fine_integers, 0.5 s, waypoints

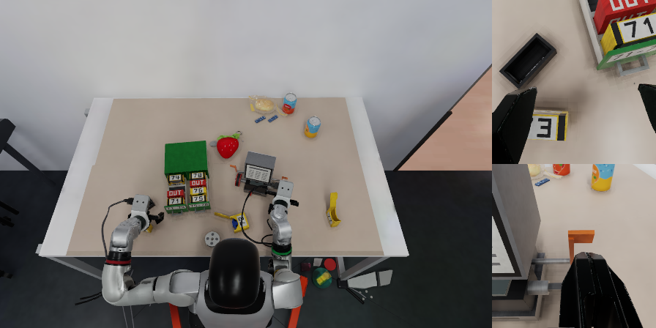R 392 -156 123, 93 -18 -33, -20 -98 0, 0. L 258 321 107, 62 -7 -78, -8 -100 3, 78. Camera -108 -15 1107, 51 1 -86, 5 -100 2
39219,-15558,12260,24614,-2433,17473,0,25810,32070,10666,29097,-955,10256,7777

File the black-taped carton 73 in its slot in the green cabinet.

39220,-15561,12266,24600,-2438,17485,24,20288,37817,10749,28643,-1721,11297,7878
